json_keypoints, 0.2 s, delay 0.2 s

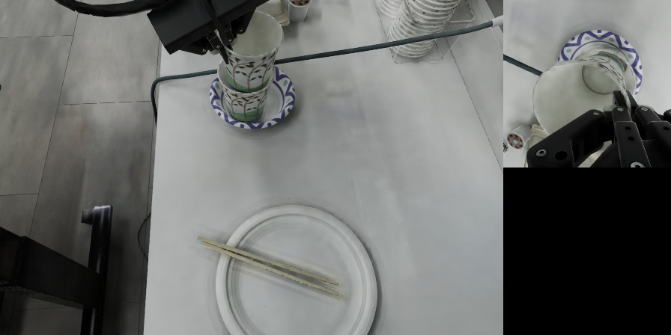R 551 148 170, 24 11 -97, -91 -32 -26, 5. Camera 545 -219 539, 6 45 -89, 100 -9 2
{"arm": {"points": [522.7, 135.0, 285.6, 562.8, 151.6, 173.0, 540.0, 143.7, 166.5]}}

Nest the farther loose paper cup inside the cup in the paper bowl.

{"arm": {"points": [521.5, 134.6, 249.7, 559.4, 152.3, 136.8, 541.2, 146.0, 131.5]}}
